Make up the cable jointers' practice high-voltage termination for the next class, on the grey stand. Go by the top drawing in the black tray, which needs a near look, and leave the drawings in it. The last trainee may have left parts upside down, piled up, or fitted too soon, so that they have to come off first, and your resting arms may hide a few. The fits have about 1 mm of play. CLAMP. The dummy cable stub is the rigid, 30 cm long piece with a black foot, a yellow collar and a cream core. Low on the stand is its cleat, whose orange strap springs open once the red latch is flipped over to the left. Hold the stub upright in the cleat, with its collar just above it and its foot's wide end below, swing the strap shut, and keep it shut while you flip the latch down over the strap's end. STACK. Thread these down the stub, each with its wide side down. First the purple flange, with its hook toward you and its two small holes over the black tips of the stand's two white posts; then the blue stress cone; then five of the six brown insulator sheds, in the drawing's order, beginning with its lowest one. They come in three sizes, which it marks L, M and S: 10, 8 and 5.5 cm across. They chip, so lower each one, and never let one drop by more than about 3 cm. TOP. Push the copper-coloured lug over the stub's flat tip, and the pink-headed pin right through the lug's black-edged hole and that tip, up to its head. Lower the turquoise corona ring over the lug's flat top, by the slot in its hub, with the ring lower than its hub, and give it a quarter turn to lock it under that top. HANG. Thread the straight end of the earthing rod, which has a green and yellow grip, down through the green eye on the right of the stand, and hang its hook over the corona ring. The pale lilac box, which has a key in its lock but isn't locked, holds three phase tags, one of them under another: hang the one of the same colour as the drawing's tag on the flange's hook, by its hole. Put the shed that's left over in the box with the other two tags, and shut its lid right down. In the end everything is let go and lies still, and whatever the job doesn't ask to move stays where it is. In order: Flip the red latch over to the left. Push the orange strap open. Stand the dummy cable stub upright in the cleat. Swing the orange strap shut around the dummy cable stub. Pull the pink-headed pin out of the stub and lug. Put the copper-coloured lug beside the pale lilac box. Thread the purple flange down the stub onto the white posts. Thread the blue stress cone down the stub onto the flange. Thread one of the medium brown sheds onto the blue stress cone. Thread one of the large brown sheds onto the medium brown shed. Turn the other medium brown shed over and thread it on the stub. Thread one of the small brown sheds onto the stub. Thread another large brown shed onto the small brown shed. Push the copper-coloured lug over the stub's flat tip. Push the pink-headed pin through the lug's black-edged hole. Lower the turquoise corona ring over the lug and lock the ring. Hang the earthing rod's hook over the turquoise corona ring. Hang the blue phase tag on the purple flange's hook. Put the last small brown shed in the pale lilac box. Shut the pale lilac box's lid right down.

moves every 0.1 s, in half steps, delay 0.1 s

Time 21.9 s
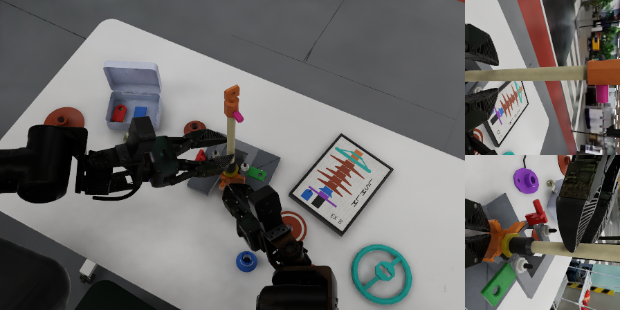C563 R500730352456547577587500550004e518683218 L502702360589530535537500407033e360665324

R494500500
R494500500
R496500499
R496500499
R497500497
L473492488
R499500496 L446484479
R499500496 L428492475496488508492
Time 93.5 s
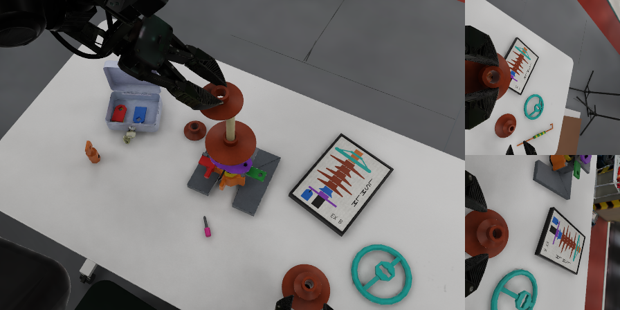C563 R538720291519564574597500476057e536637167 L500657360576564486483499402030e379635346

L515522501
L504526499
L498528501
L498526501
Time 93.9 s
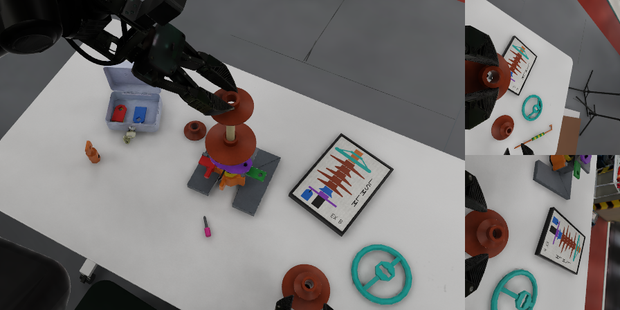C563 R538720291519564574597500476057e536637167 L503661360576564486483499402030e382636346

L499516498
L499508498
hold
hold
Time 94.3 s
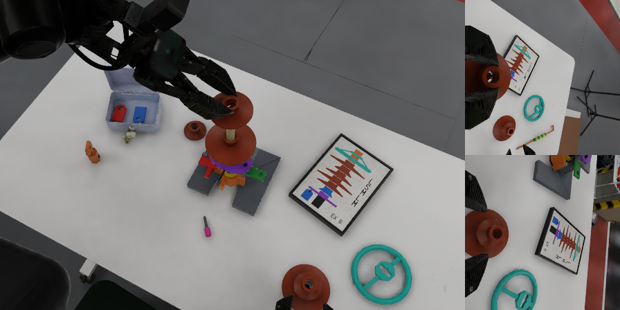C563 R538720291519564574597500476057e536637167 L503663360576564486483499402030e381638345

L498514501
L498526501
L497534499
L499534496
L499554496
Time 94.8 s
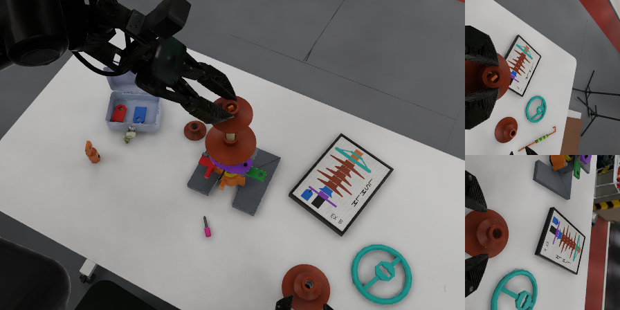C563 R538720291519564574597500476057e536637167 L503667360576564486483499401030e380640345

L497574497
L494576496
L495562498
L498542501
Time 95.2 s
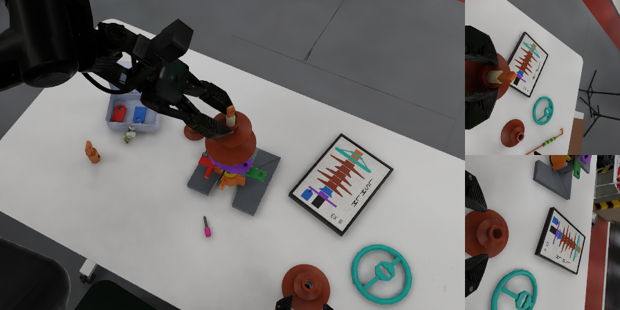C563 R538720291519564574597500476057e536637167 L503680360576563486482499402030e378645343

L497532499
L498516501
L498508501
hold
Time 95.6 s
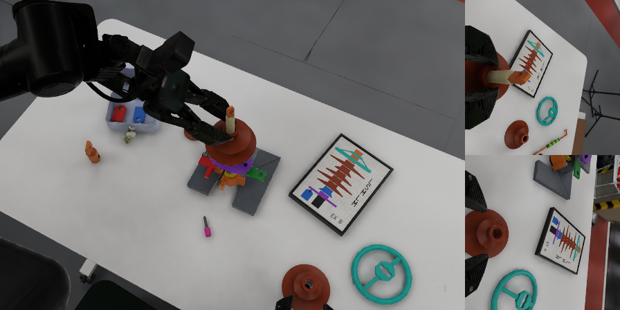C563 R538720291519564574597500476057e537637167 L503684359576564486483499402030e377647342

hold
R504520518500500500494 L498502501500498500516
R510542535500500500494 L498502501500498500516
R512542540499500498492 L500498500500500500513
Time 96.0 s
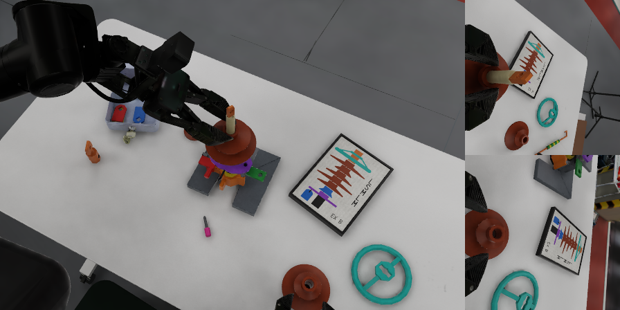C563 R539723293519564574597500475054e537639169 L503685360576564487483499401036e377647341

R510534541500500500495 L500498500500500500505
R508528535 L479480505
R509522531 L456462509
R504510518 L454456514
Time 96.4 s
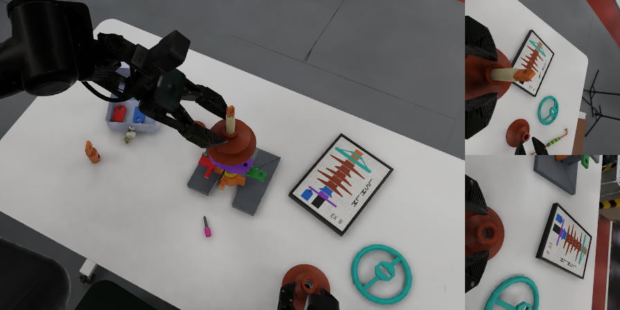C563 R541730299519564574597500475049e537648175 L499683360576564486483498401044e375646341

R501500508 L459460510
R501500502499498498468 L477478506
R500500500499500498468 L495490504
R500500500500500500476
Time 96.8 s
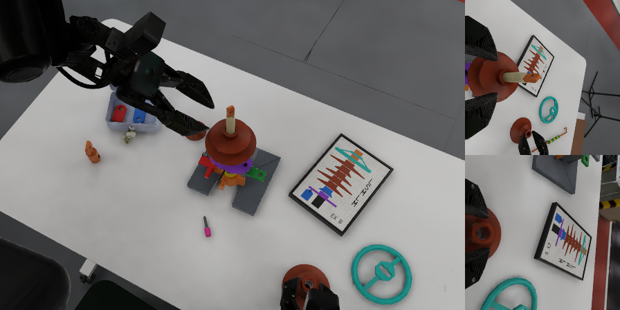C563 R541731301519564574597500475035e537650176 L493677362576564487484499401044e369643342

R498500501500500500488
R498500501500500500488
R501500502500500500488
hold
hold
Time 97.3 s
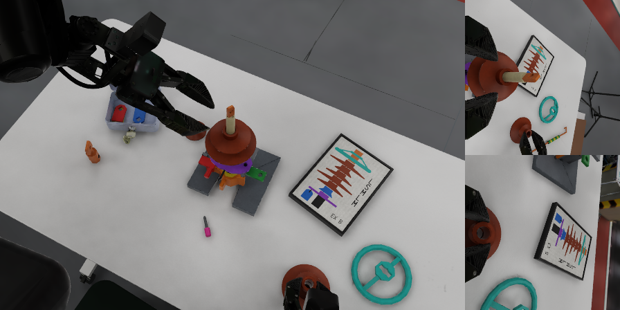C563 R541731301519564574597500476029e537650176 L493677362576564487483499401044e368643341

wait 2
R499466503 L455528503501484497500
R497434503500498500490 L409556506501468497500
R490406525501486497490 L382580503498464501500
R481402536501478497490 L386576500499466498500
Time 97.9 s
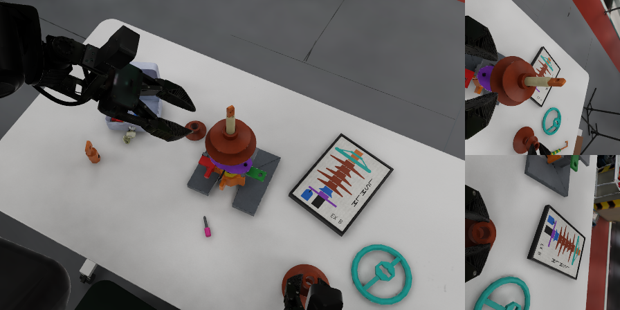C563 R540723302517565574597501477029e541645177 L482683363578562499498501400044e356644335

R470394559503468497490 L384580500499464498500
R461398571501462497490 L382584501498464501500
R463394581503460497490 L380586497497466503500
R463394581505460496490 L380586497499466503500
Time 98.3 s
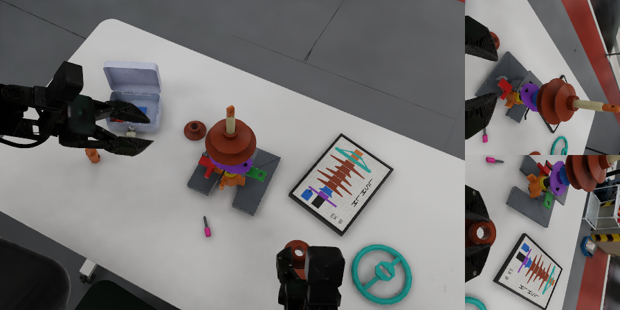C563 R532704313498566575600502501029e550637186 L460696365578559521525501403044e334637322

R465392582505462496490 L381586493498466501500
R461392583506462498490 L377592488494466502500
R461388588506462500490 L375596489495464504505
R462390585506462498490 L375592495497464503505
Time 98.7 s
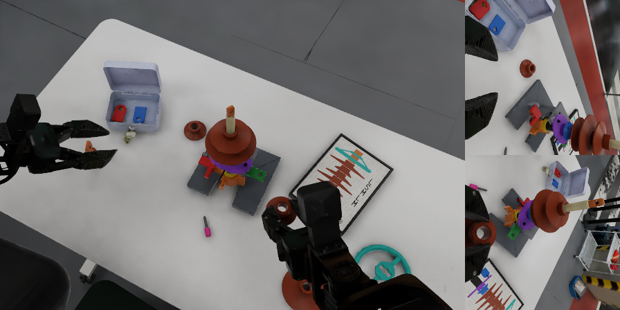C563 R523686327476566572595501530029e554641203 L437710367571556542550501413045e326622317

R461390583506460498490 L378588492496466501500
R460394580504460499490 L380586495496466501500
R461402575504464499490 L427556492497480503500
R462406573504466499490 L473526490497494503500
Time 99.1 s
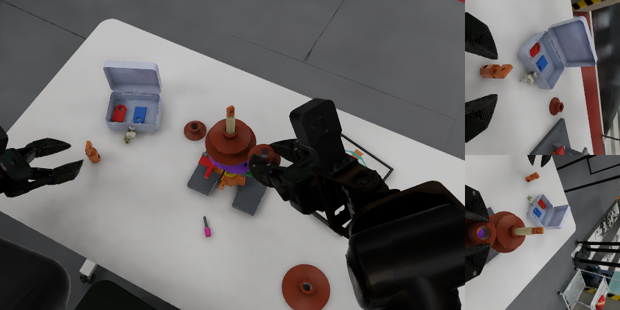C563 R513665343456565562582501557029e557639227 L415725367560556557569500428049e325622315

R481446543501480497490
R497480516
hold
hold
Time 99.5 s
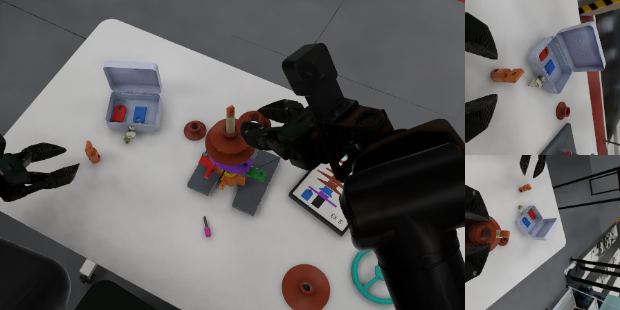C563 R510656350449565557575500567029e556633240 L414726367558557558570500429049e324623314

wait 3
R476500529
R453500559
R446502557
R459508546
